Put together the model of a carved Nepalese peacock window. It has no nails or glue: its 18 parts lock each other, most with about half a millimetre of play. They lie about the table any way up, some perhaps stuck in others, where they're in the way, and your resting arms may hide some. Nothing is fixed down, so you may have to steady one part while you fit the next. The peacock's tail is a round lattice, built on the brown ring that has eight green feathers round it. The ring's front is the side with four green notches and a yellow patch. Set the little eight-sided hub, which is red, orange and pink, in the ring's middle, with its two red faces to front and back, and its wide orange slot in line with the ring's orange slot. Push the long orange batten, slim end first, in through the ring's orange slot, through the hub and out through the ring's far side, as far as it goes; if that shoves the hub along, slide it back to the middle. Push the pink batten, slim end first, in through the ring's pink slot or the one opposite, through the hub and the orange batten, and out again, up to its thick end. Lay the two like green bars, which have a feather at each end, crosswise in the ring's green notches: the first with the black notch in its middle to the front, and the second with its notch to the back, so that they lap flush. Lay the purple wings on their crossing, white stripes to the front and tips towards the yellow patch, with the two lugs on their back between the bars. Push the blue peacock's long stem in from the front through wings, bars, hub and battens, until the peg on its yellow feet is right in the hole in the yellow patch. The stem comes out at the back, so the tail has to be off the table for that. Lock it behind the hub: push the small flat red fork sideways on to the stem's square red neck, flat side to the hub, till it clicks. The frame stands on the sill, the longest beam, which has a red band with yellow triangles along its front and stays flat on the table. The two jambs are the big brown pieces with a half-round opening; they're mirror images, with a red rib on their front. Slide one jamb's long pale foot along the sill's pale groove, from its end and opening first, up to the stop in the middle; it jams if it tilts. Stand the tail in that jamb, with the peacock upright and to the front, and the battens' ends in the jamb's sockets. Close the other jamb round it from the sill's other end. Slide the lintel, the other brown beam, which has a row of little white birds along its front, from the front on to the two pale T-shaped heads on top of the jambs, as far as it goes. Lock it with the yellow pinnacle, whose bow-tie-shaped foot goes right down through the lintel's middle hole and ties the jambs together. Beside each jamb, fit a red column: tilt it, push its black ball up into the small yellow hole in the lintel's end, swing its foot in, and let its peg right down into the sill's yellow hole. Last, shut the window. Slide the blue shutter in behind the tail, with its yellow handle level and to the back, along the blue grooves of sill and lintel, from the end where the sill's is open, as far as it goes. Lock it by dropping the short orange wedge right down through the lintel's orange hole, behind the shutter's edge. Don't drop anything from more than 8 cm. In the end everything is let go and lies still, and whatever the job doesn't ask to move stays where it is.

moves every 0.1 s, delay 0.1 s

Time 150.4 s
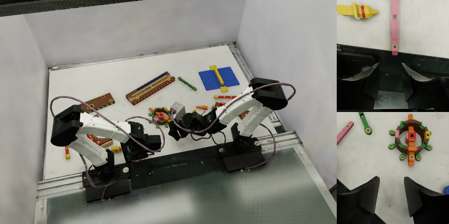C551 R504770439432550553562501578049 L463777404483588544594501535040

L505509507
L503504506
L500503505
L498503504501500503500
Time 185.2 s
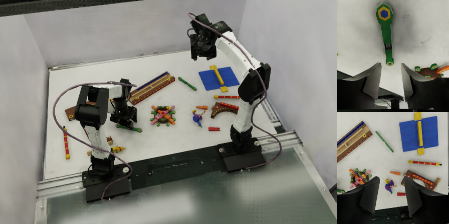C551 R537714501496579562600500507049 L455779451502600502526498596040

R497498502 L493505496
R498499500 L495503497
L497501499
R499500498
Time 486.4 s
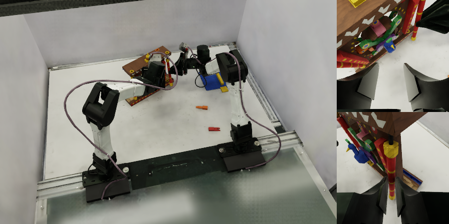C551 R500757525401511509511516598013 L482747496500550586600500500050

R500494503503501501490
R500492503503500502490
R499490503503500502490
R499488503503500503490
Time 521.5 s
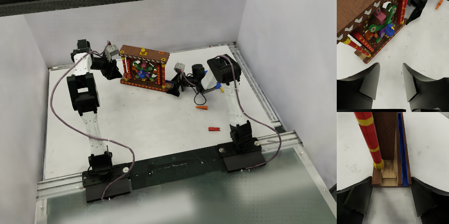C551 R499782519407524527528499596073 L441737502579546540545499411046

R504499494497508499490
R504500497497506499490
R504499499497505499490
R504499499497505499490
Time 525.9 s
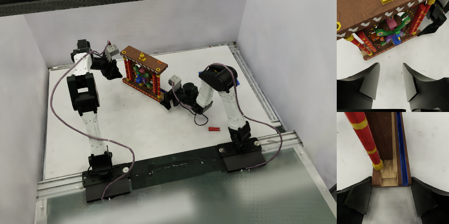C551 R494782498424528559562503578073 L441737502579546540545499411046

R495499496503510499490
R495499496503510499490
R495499496504510499490
R495499496504510499490
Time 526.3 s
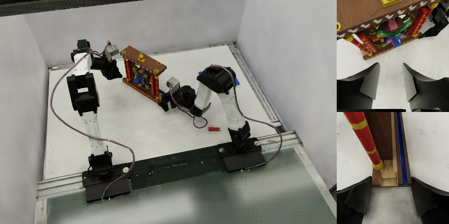C551 R492782496428528563566503575073 L441737502579546540545499411046

R494499496504510499490
R494499497504510499490
R494499497504510499490
R493499497504511499490
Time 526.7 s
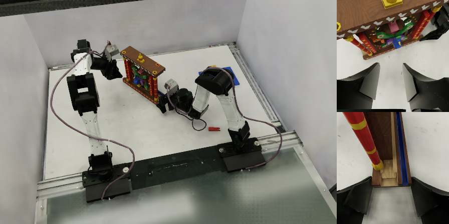C551 R491782493431528567570503571073 L441737502579546540545499411046

R493499498504511499490
R492499498504511499490
R491499499504511499490
R491499499504511498490
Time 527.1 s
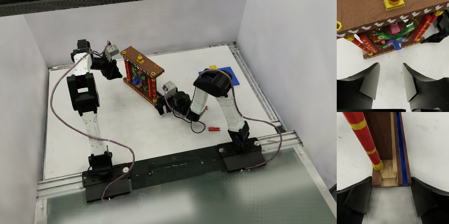C551 R489782490436528571575504566073 L441737502579546540545499411046

R490499500504511498490
R490499501504511498490
R489499501504511498490
R489499501505511498490
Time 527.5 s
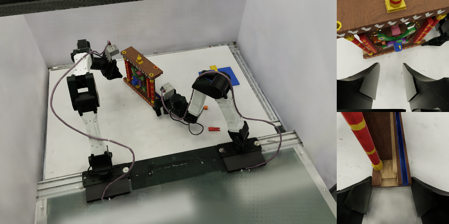C551 R487782488440529575579504561073 L441737502579546540545499411046

R489499501505511498490
R489499502505511498490
R489499503505511498490
R489498503506511498490
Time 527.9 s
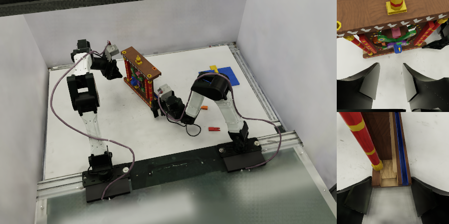C551 R485782486444530578582504557073 L441737502579546540545499411046

R488499504506511499490
R488498504506511499490
R488498504506511499490
R488498504506511498490
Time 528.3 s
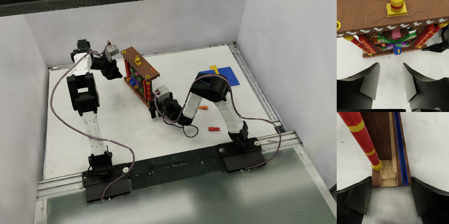C551 R483782485449530580585504553073 L441737502579546540545499411046

R490498505506509498490
R492498507506508499490
R494498508507506499490
R494498507507505499490
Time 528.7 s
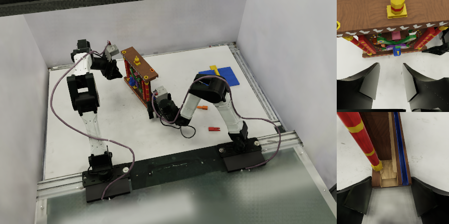C551 R481782484452531582587504549074 L441737502579546540545499411046

R494498507507505499490
R494498507507505499490
R495498508506505499490
R496498507505503498490
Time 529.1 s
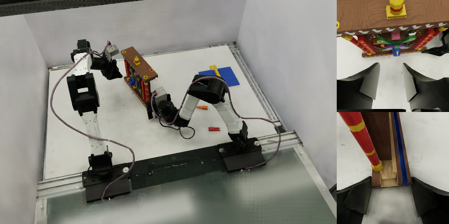C551 R481782484454529584588503547074 L441737502579546540545499411046

R497498507504502498490
R498498507504501498490
R498498507504501498490
R498498507503501498490
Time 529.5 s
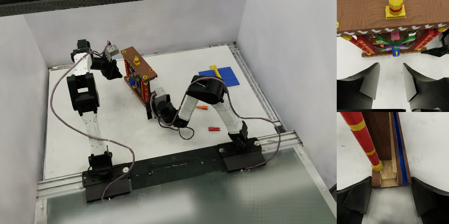C551 R480782484455528585589503546074 L441737502579546540545499411046

R498498507503501498490
R498498507503501498490
R498498507503501498490
R499498507503500498490
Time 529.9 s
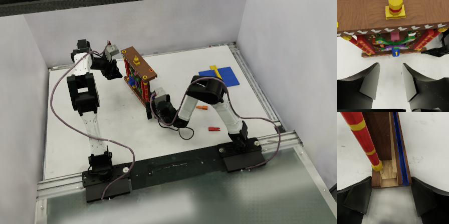C551 R480782484455528585589503546074 L441737502579546540545499411046

R499498507503500498490
R499498507503500498490
R496499505502501498490
R494499504502502499490
R492499503501503499490
R490499502501504499490
R490500501500503500490
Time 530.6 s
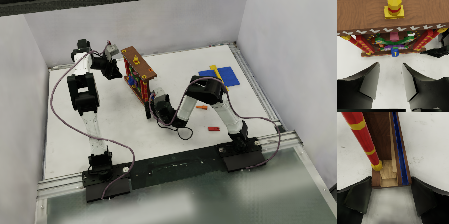C551 R479782484457528586590502544074 L441737502579546540545499411046

R489500499500503500490
R489500499500503500490
R488500499500503500490
R488500499500503501490
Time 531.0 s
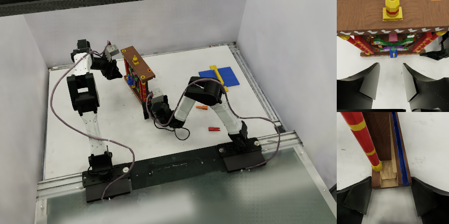C551 R477782484461528588591502540074 L441737502579546540545499411046

R488500499
R488500499499502501490
R487500499499502501490
R489500499
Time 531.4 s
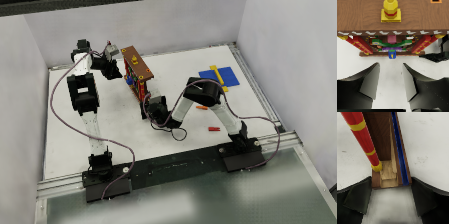C551 R475782483464528589593502537074 L441737502579546540545499411046

R491500499
R493500499
R493500499
R493500499
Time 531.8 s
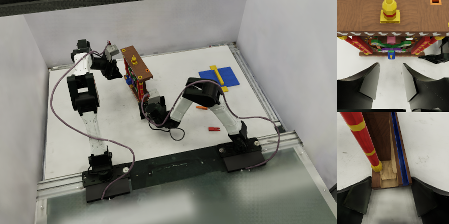C551 R474782483466528590594502535074 L441737502579546540545499411046

R493500499
R493500500
R494500500
R494500500
R494500500
R494500499
R494500499
R494500500
R494500499
R495500500
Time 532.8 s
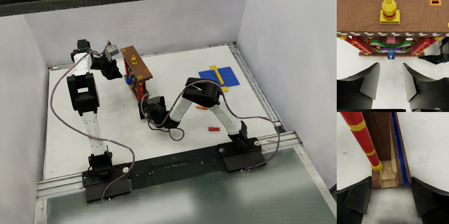C551 R474782483466528590594502534074 L441737502579546540545499411046

R495500499
R495500499
R498500500500499501490
R501500501
R503501502500500500490
R503501501500500500514
R502500501500500500511
R502500501500500500511
R504502501
